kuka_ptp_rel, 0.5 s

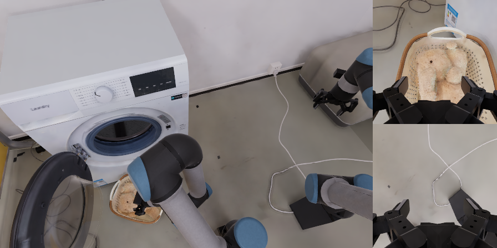R joints -204 -117 117 -90 -91 19, 327 -251 604, -1 -1 -100, -67 -74 2, 85. L joints -156 -39 142 -226 -69 -29, 321 637 221, 32 54 -78, 86 -51 0, 85. Camera -1 486 1371, 50 -16 -85, -31 -95 0

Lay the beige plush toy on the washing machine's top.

L: PTP_REL {A1 1.45, A2 2.47, A3 -0.40, A4 -3.09, A5 0.00, A6 0.50}
